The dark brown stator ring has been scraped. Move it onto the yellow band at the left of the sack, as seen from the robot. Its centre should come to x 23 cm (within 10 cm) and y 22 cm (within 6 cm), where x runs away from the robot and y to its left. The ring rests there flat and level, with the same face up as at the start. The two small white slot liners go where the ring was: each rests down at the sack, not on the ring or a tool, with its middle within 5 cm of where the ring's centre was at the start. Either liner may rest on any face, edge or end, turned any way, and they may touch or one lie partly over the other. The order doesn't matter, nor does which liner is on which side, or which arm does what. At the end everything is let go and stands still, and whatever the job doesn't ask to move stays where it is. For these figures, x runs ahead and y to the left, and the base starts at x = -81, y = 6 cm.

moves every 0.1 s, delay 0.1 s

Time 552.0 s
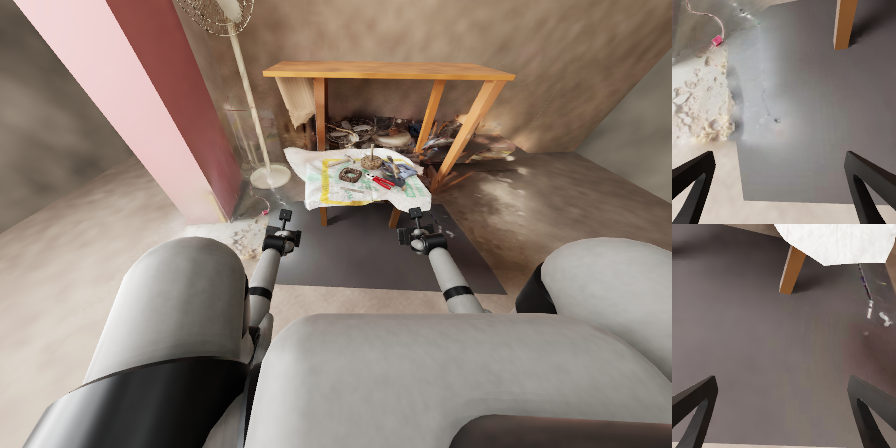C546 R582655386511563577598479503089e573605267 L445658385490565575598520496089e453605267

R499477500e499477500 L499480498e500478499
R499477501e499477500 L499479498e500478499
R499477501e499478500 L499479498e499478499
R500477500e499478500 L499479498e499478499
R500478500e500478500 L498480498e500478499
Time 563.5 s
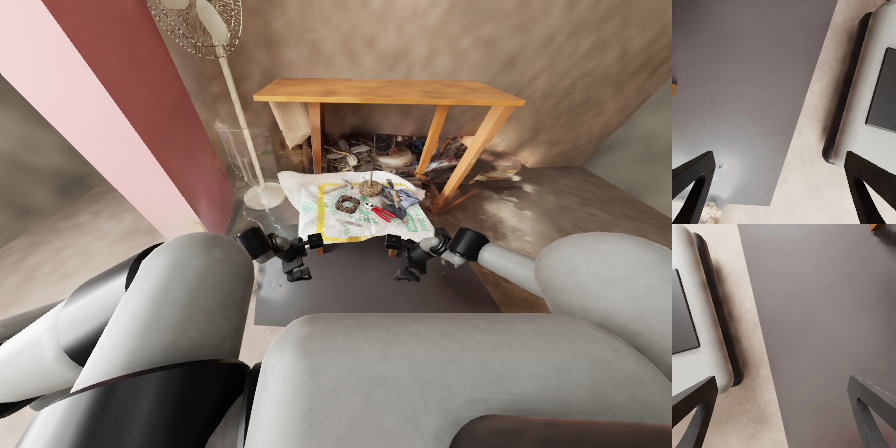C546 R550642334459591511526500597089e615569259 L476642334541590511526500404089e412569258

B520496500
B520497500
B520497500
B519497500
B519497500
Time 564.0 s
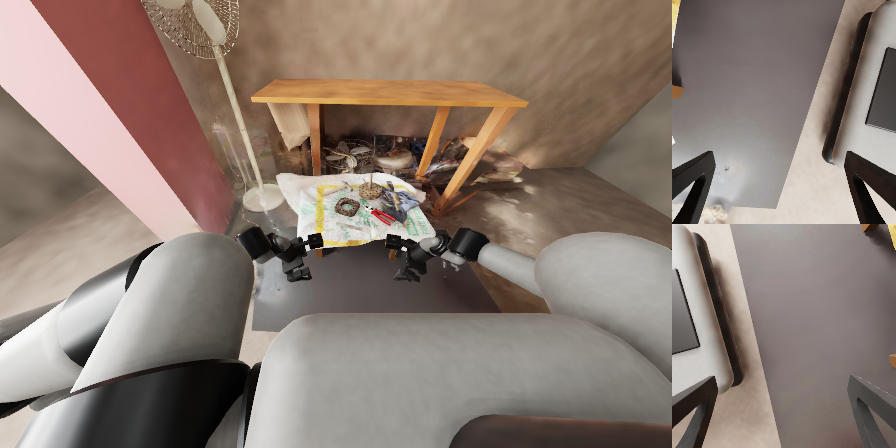C546 R550642334459591511526500597089e615569259 L476642334541590511526500404089e412569258

B519496500
B519496500
B520496500
B520497500
B520497500
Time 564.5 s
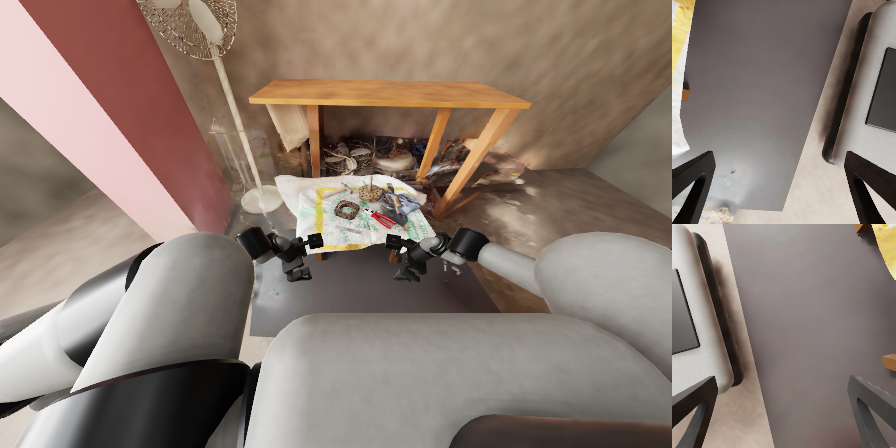C546 R550642334459591511526500597089e615569259 L476642334541590511526500404089e412569258

B519497500
B519496500
B519496500
B519496500
B519497500
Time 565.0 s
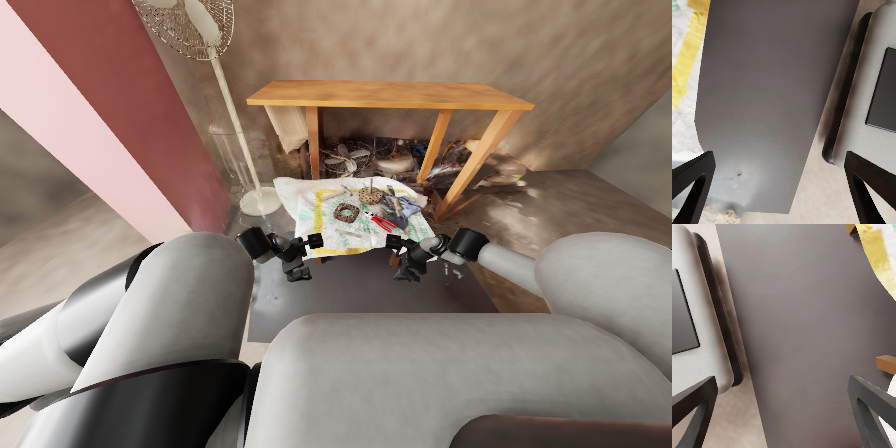C546 R550642334459591511526500597089e615569259 L476642334541590511526500404089e412569258

B519497500
B519497500
B520497500
B520496500
B520496500
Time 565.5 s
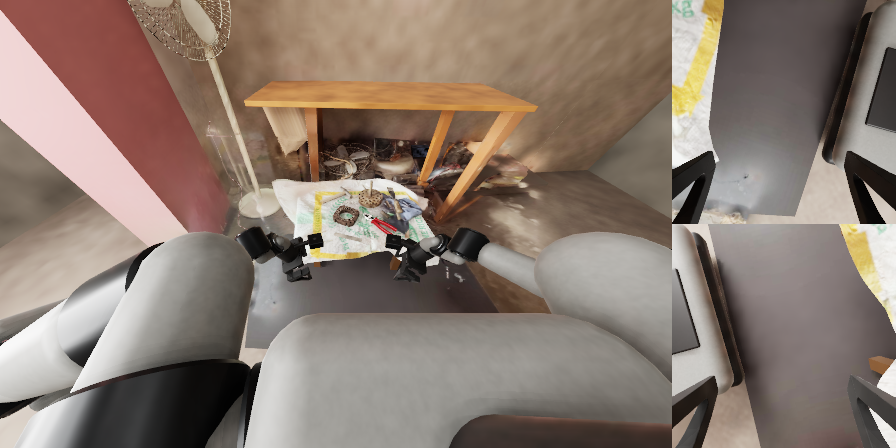C546 R550642334459591511526500597089e615569259 L476642334541590511526500404089e412569258

B520496501
B519497500
B519497500
B519497500
B519496500
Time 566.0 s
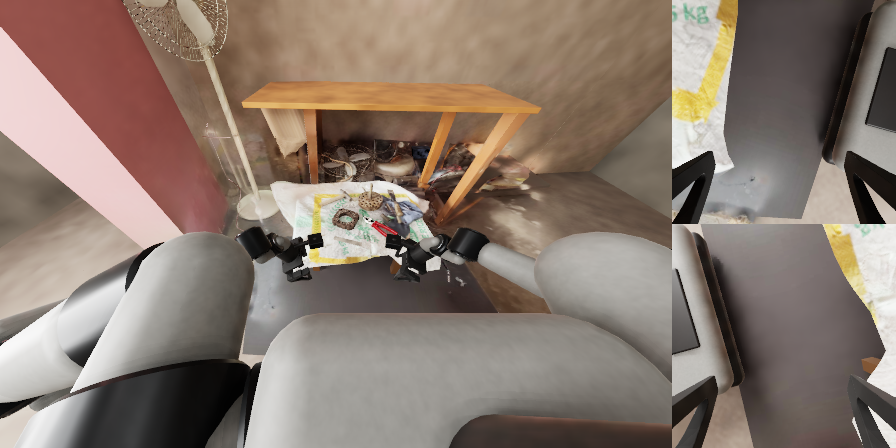C546 R550642334459591511526500597089e615569259 L476642334541590511526500404089e412569258

B519496500
B519496500
B519497500
B520497500
B520497500
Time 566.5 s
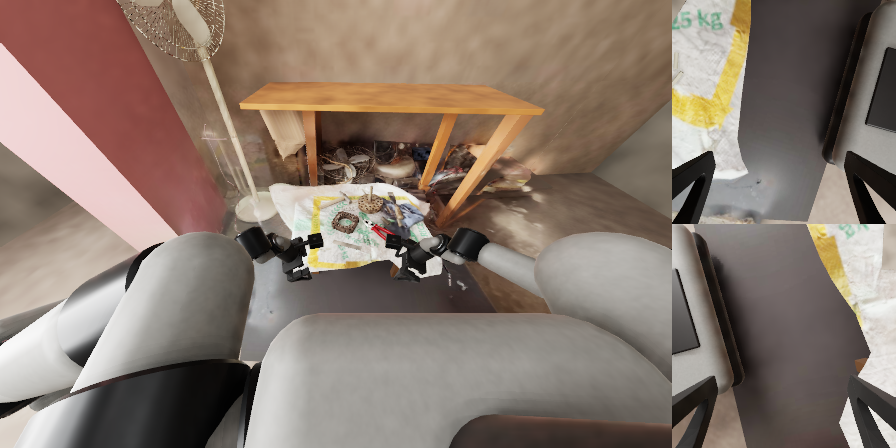C546 R550642334459591511526500597089e615569259 L476642334541590511526500404089e412569258

B520496500
B520496500
B519496500
B519497500
B519497500
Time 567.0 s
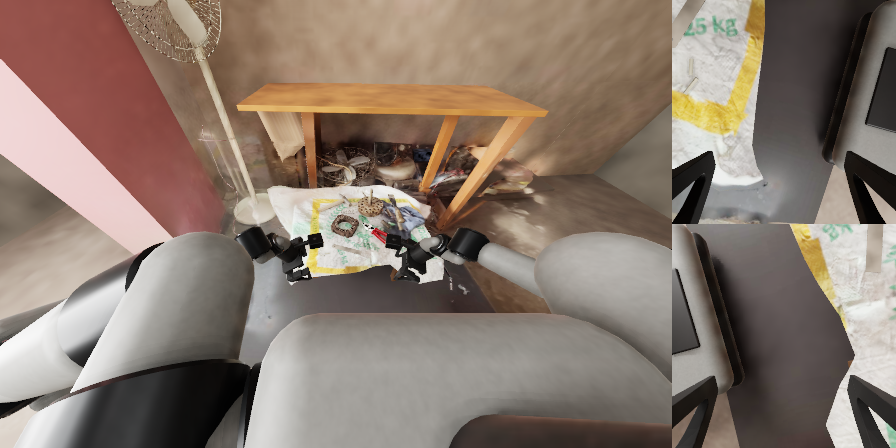C546 R550642334459591511526500597089e615569259 L476642334541590511526500404089e412569258

B519497500
B519497500
B519496500
B520496501
B520496500
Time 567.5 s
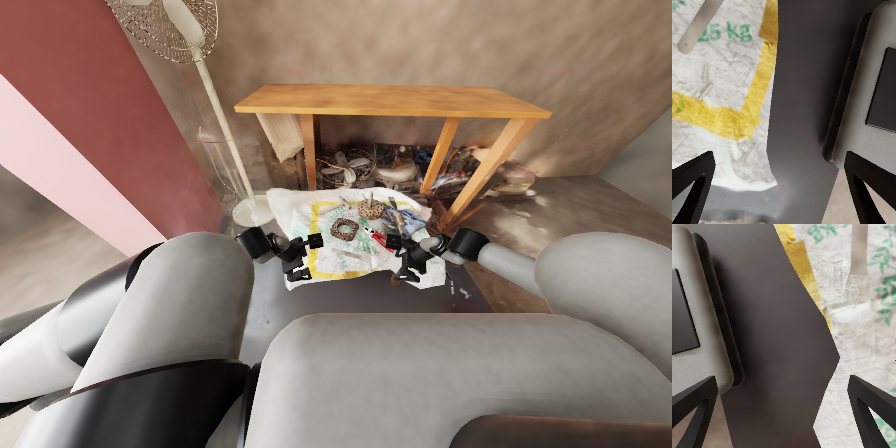C546 R550642334459591511526500597089e615569259 L476642334541590511526500404089e412569258

B520496500
B520497500
B519497500
B519497500
B519497500
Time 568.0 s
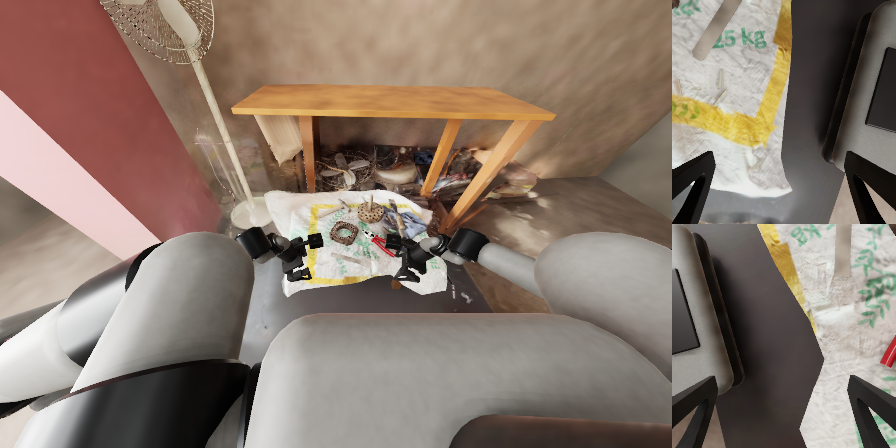C546 R550642334459591511526500597089e615569259 L476642334541590511526500404089e412569258

B519496500
B519496500
B519496500
B519497500
B520497500
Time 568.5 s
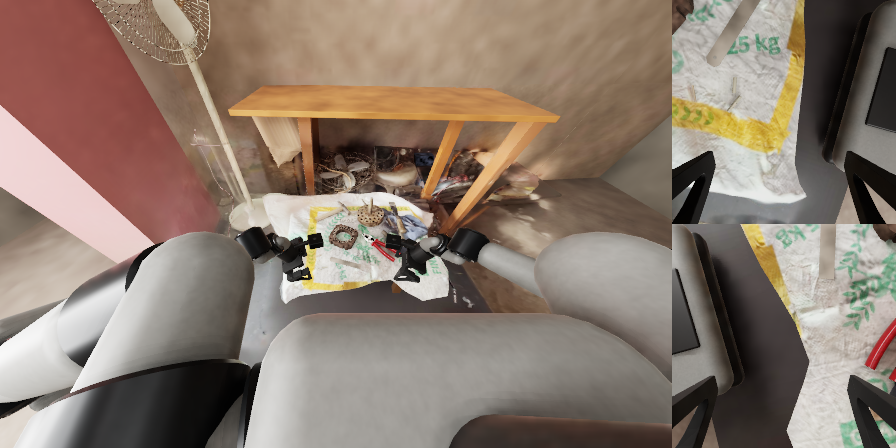C546 R550642334459591511526500597089e615569259 L476642334541590511526500404089e412569258

B520497500
B520496500
B520496500
B519496500
B519497500
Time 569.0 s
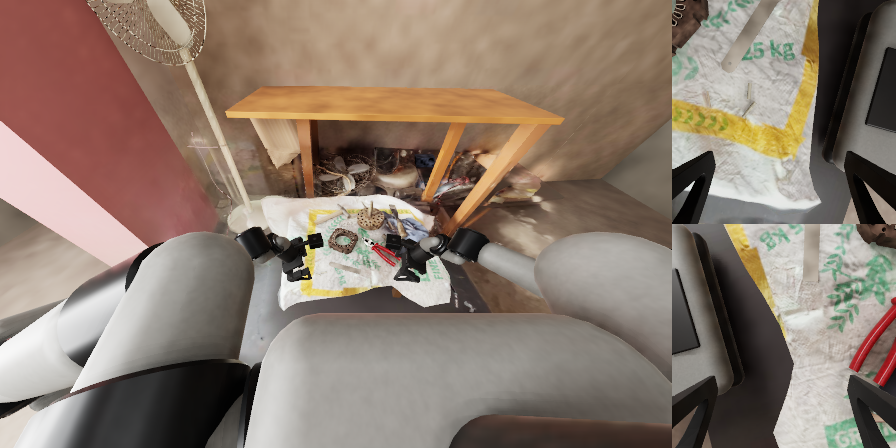C546 R550642334459591511526500597089e615569259 L476642334541590511526500404089e412569258

B519497500
B519497501
B519497500
B519496500
B519496500
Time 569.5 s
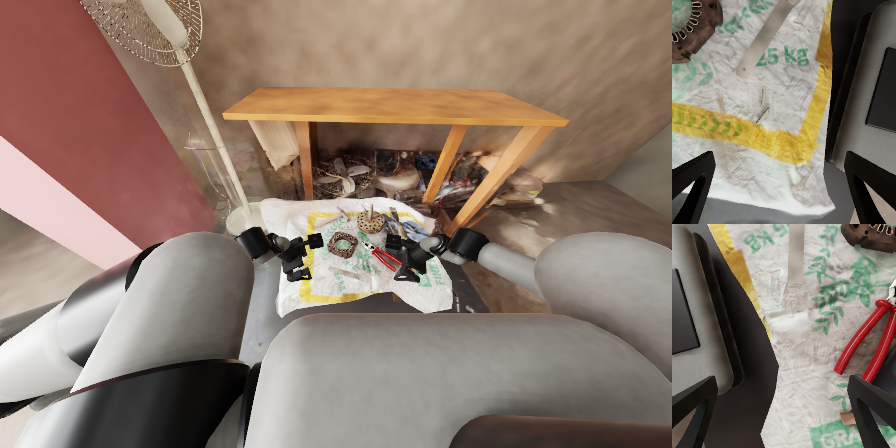C546 R550642334459591511526500597089e615569259 L476642334541590511526500404089e412569258

B520496500
B520497500
B520497500
B520497500
B519496500
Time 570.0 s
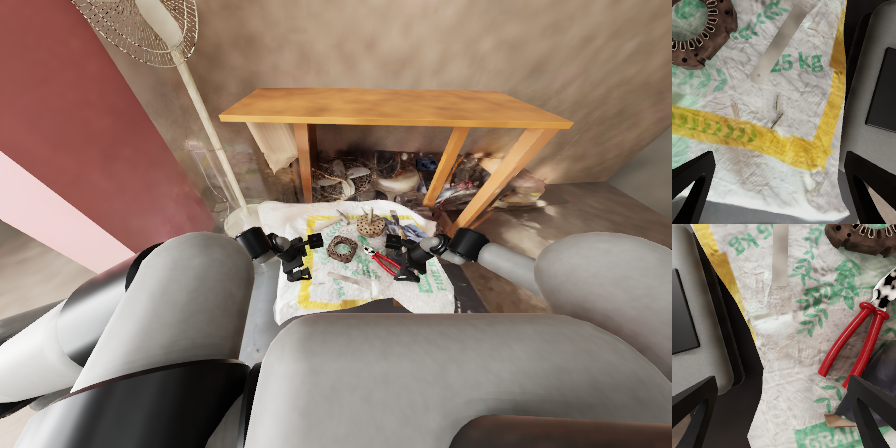C546 R550642334459591511526500597089e615569259 L476642334541590511526500404089e412569258

B519496500
B519496500
B519497500
B519497500
B519497500
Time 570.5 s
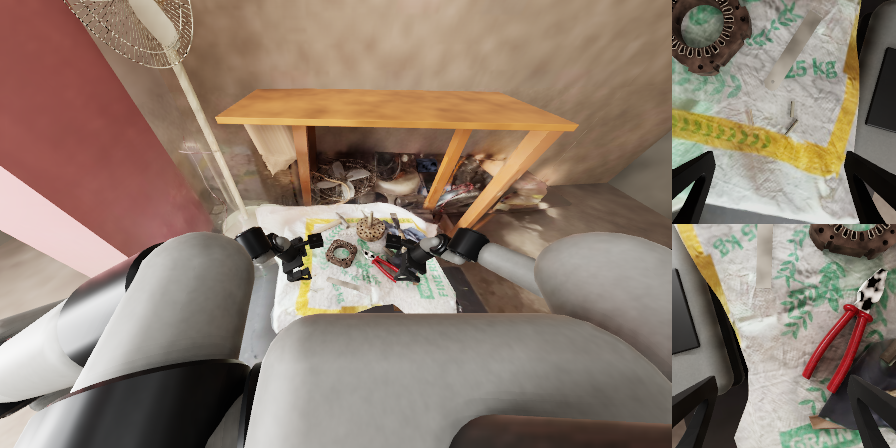C546 R550642334459591511526500597089e615569259 L476642334541590511526500404089e412569258

B519497500
B520496500
B520496500
B520496500
B520496500
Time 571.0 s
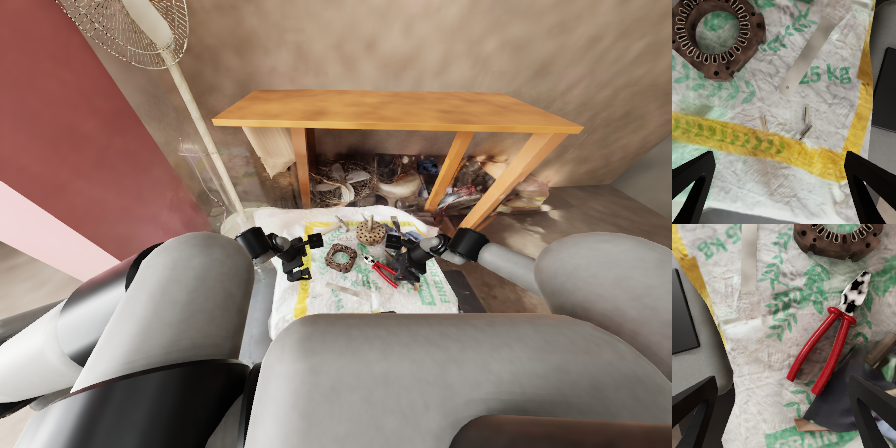C546 R550642334459591511526500597089e615569259 L476642334541590511526500404089e412569258

B519497500
B519497501
B519497500
B519497500
B519496500
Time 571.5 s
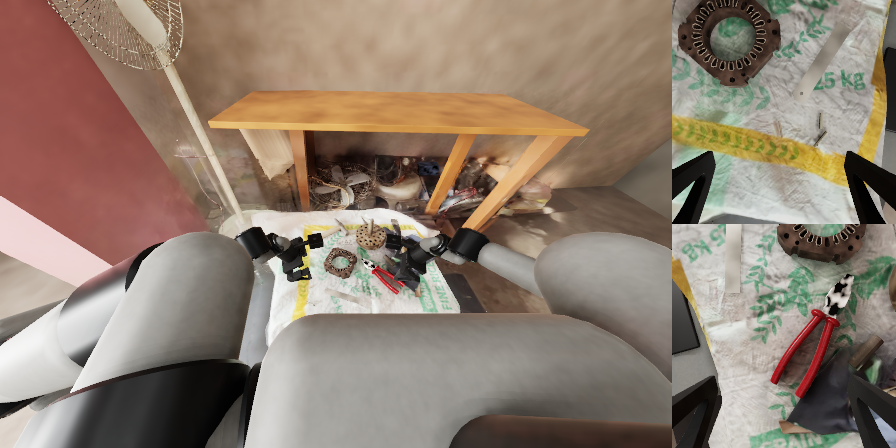C546 R550642334459591511526500597089e615569259 L476642334541590511526500404089e412569258

B519496500
B519496500
B515497500
B510498500
B505499500
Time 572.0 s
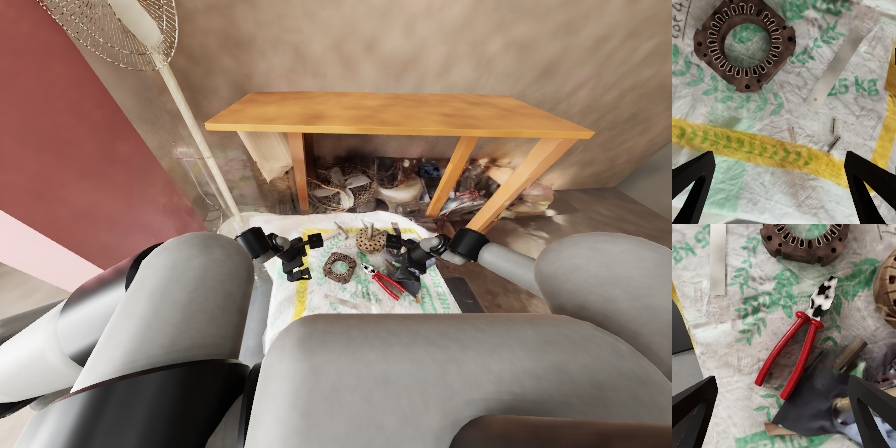C546 R550642334459591511526500597089e615569259 L476642334541590511526500404089e412569258

hold
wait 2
L506505503499506503500
L512511505499511506500
L519513509499514507490
L522511512500515508490
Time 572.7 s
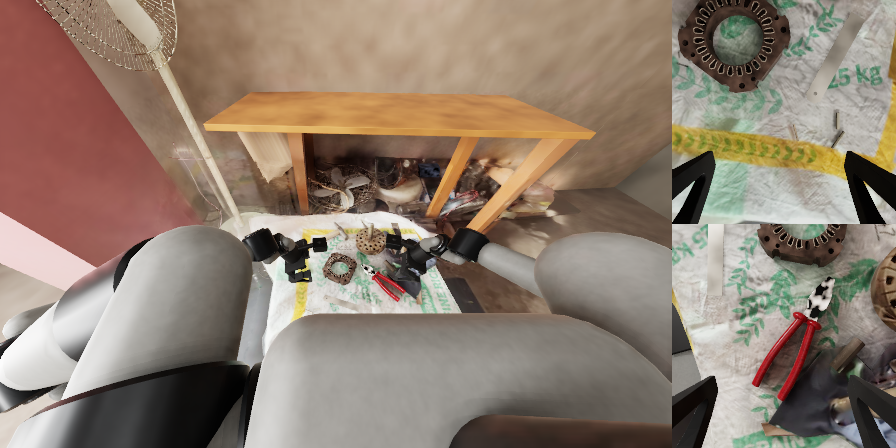C546 R550642334459591511526500597089e615569259 L479648335533594503511499401082e416572264

L522511513500516508489
L523511513501516508495
L522512512502516508491
L523512511501516508494
L522513510501516508491
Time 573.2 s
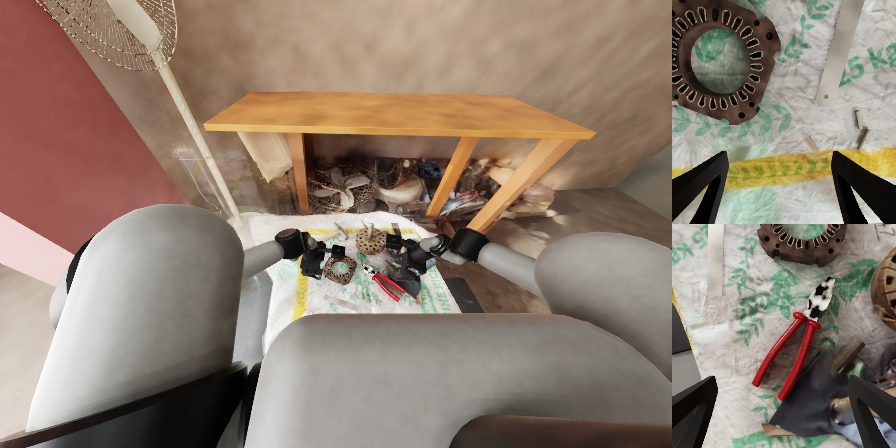C546 R550642334459591511526500597089e615569259 L488656339517598497484500401066e426576275

L521513510503516508494
L521514509503517508495
L519517507503516508500
L516515507503514507500
L514513505502512506500
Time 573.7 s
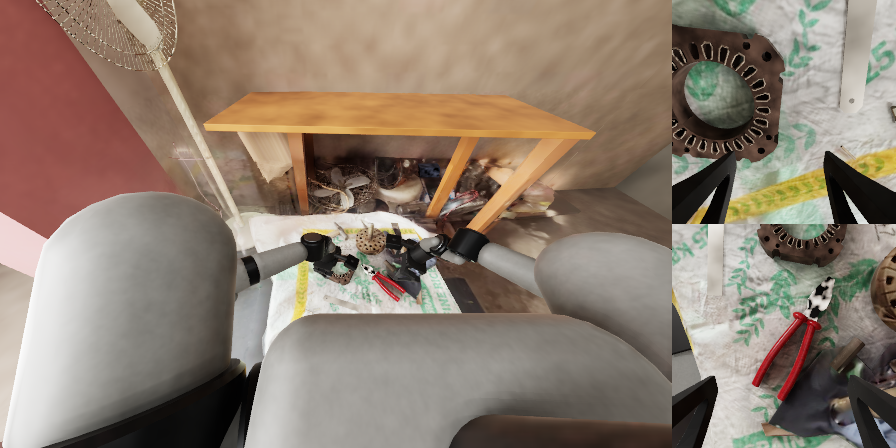C546 R550642334459591511526500597089e615569259 L496665342502600499459500409060e435579282

L509506503501507503500
L506500502
L502498501
L502498501
L502498501
L502498501
L503498501
L503498500
L502498500
L502498500
hold
L503506501
L505513503500499500500
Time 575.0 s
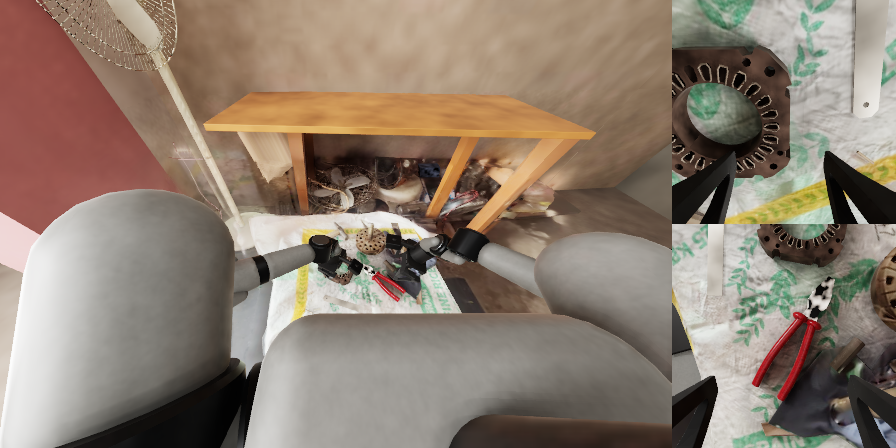C546 R550642334459591511526500597089e615569259 L497666343500600500455500411060e439580284

L506518502
L507518502
L505521498
L504521498
L504518499
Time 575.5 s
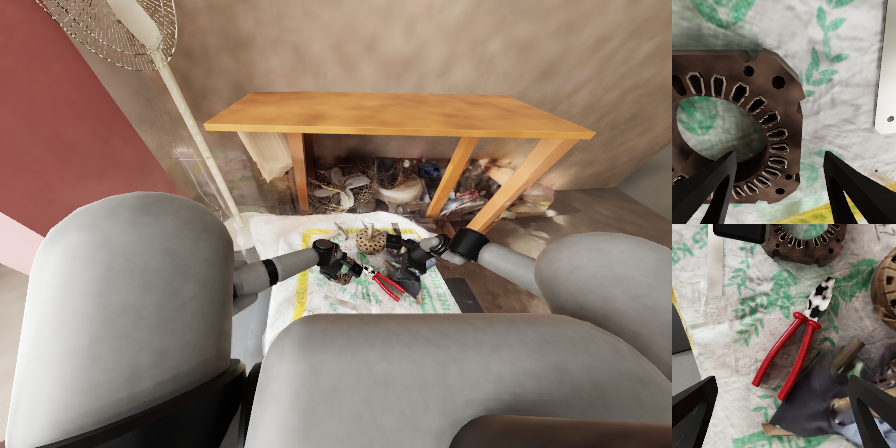C546 R550642334459591511526500597089e615569259 L497676344499600500456500410060e443584285

L505516499
L505509499501500499460
L504504499500500499460
L503500500500500499460
L503500501501500499470
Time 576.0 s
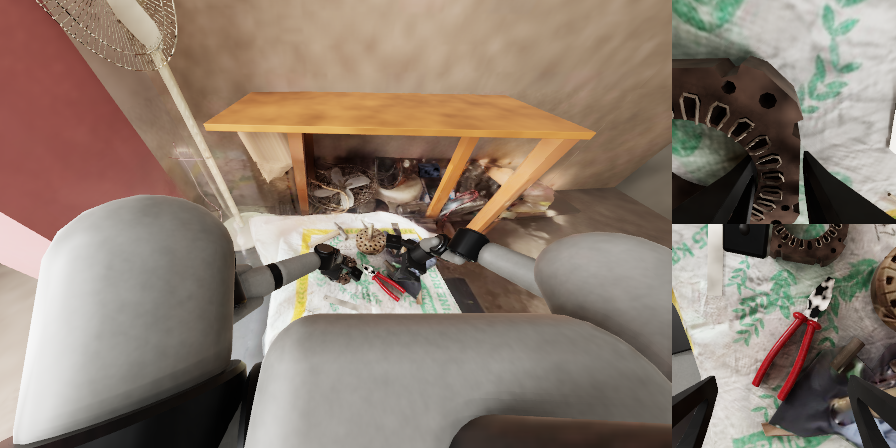C546 R550642334459591511526500597089e615569259 L498679344500600500455500411030e445585285

L501500500501500500471
L501500500501500500471
L501500501501500500471
L501493505
L501486508
L500478506
L502469505
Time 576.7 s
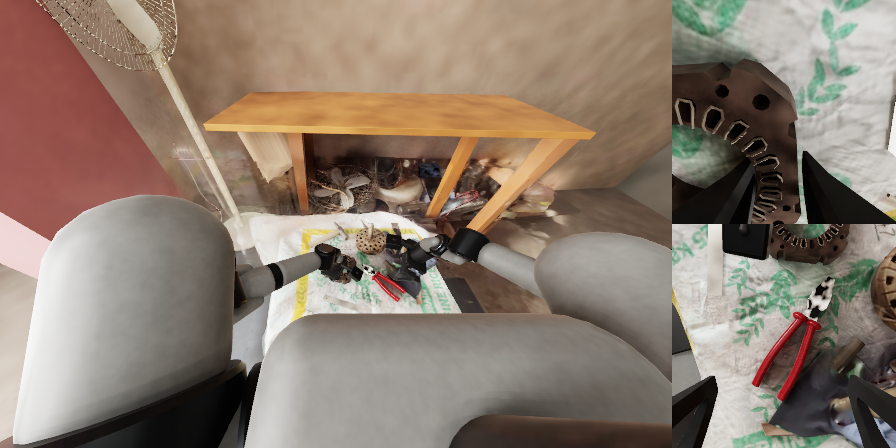C546 R550642334459591511526500597089e615569259 L498678342498600498455497411030e444585285

L504466512503500498490
L506467517504500498490
L509475516504500498490
L507483513504500498490
L506488510503500498490
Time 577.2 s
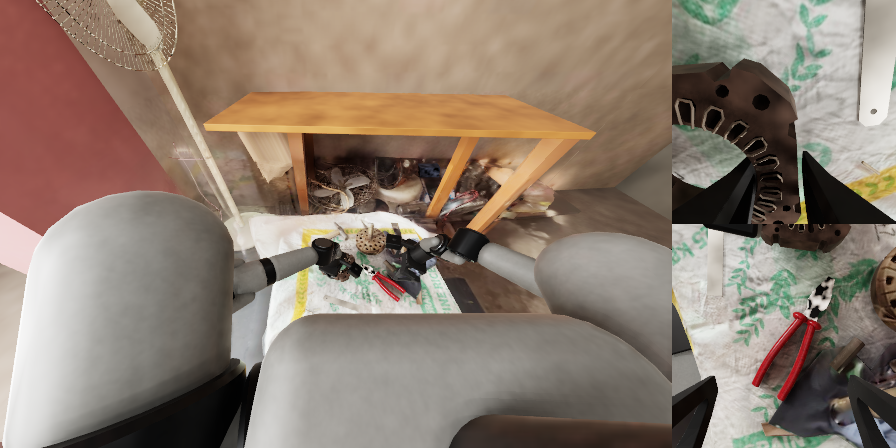C546 R550642334459591511526500597089e615569259 L496672343497600497455496411030e441582285

L507488510503500498490
L508488511503500497490
L509488511503500497490
L508487511503500498490
L508487512503500498490
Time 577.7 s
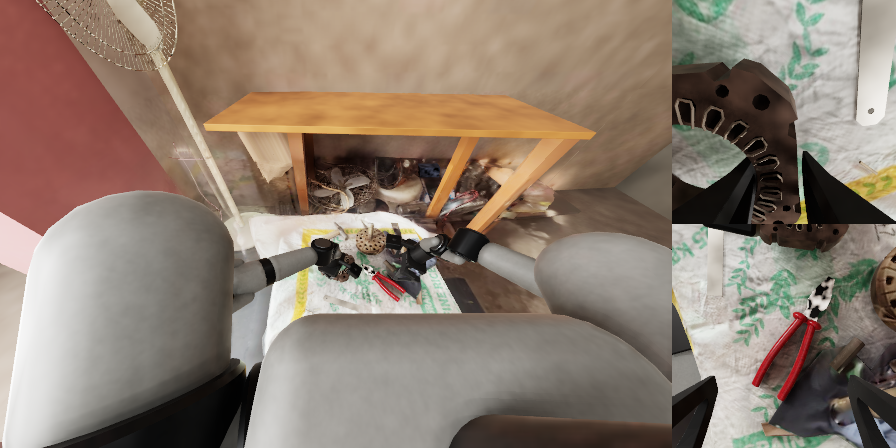C546 R550642334459591511526500597089e615569259 L496672342498600497456496410030e440581284

L509488511503500498490
L497488510503500498490
L487488509503500497490
L475487510504500497490
L466489512505498498490
L471489511504498499490
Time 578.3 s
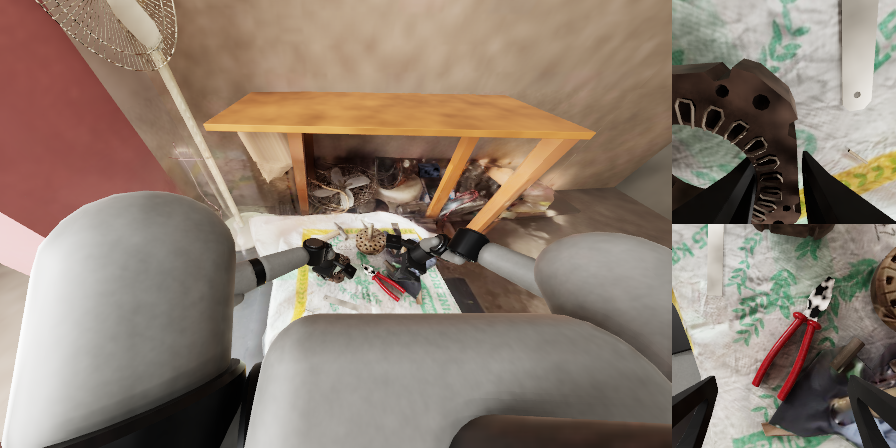C546 R550642334459591511526500597089e615569259 L486671341498600496456496410030e435579282

L473490510504499498490
L476489509504500497490
L480488511505500497490
L473488512504499498490
L470489511504499498490
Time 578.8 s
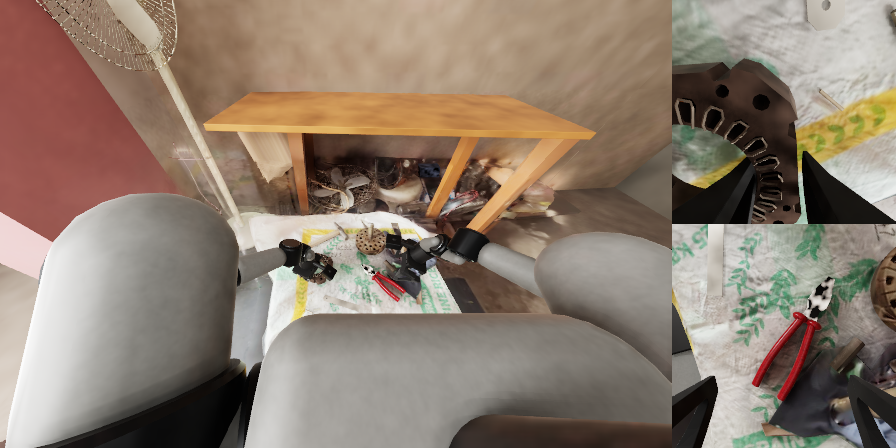C546 R550642334459591511526500597089e615569259 L471672340498600496457495410030e427574278

L474489510504499498490
L476496510504499498490
L482501511504500498490
L488501511504499498490
L496502511504500498490
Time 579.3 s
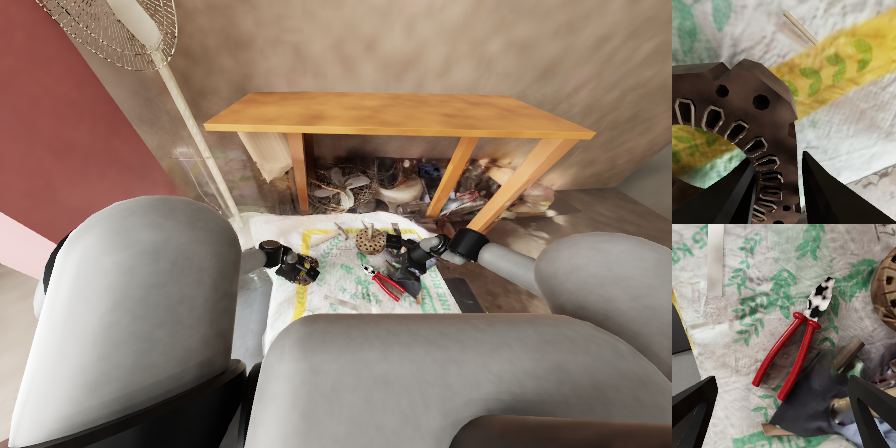C546 R550642334459591511526500597089e615569259 L458675338498600495458495409030e423572275

L500503514505500498490
L502501515505499498490
L506499516505500498490
L507499515504501498490
L506501512503500498490
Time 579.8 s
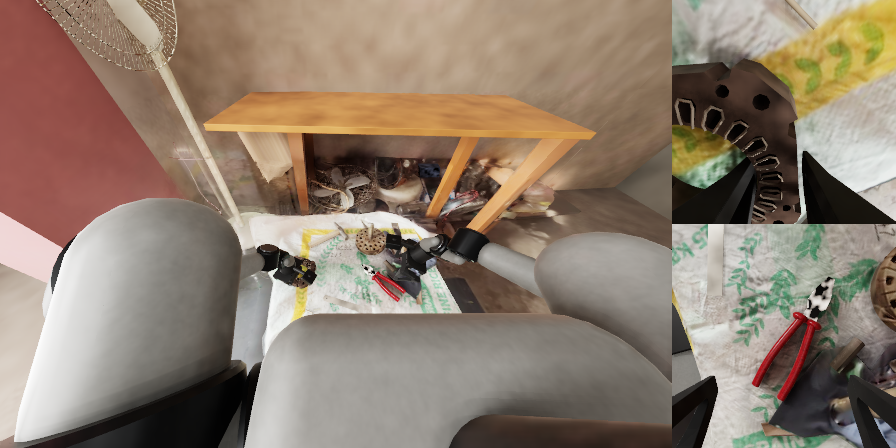C546 R550642334459591511526500597089e615569259 L456679340499600497458497409030e424574275

L506502509503500498490
L505504506
L504505505
L506503506
L505501506
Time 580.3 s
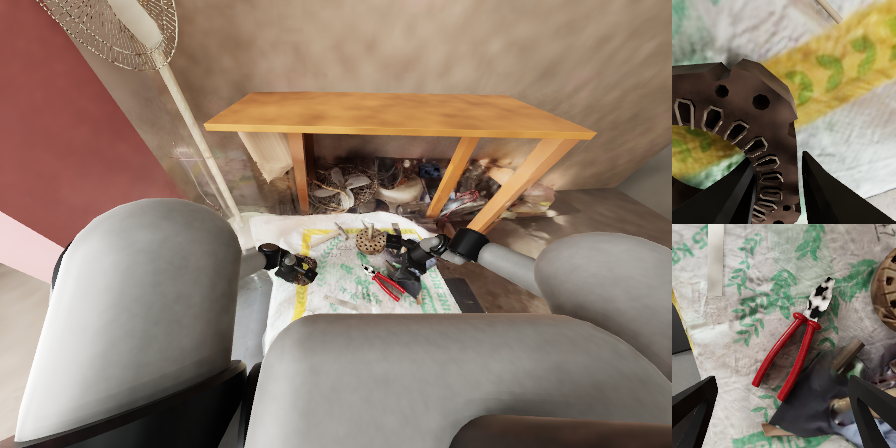C546 R550642334459591511526500597089e615569259 L457679342500600499458499409030e426575276

L504501503
L504501503
L504501503
L504501503
L504501503
L504501503
L504501503
L504501503502500499531
L504501503502500499531
L504501503502500499528
L503501501500500499508
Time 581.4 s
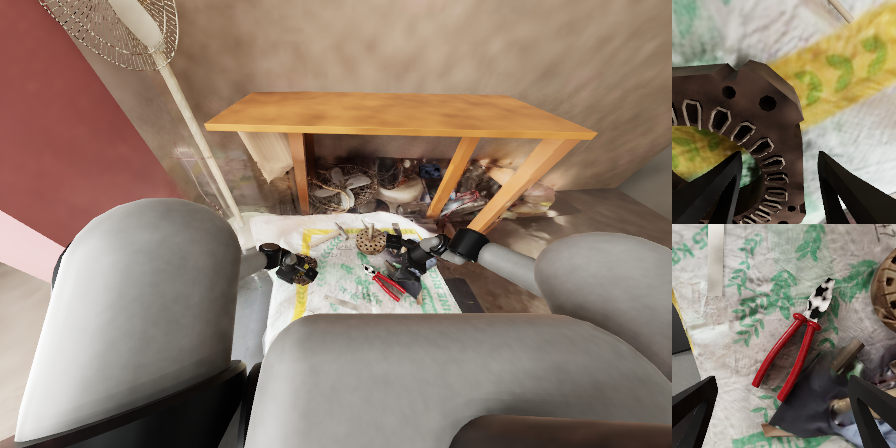C546 R550642334459591511526500597089e615569259 L458679343500600500457500410059e426575276

L502501500
hold
hold
L502490500
L502480500
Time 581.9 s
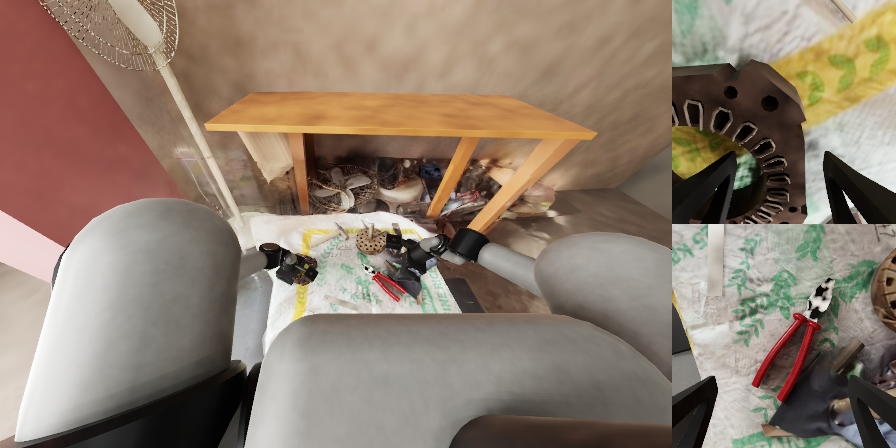C546 R550642334459591511526500597089e615569259 L458679343500600500457500410060e425574276

L502467498
L496460496
L500464491500495502500
L506473484500490502500
L518489471498486500490
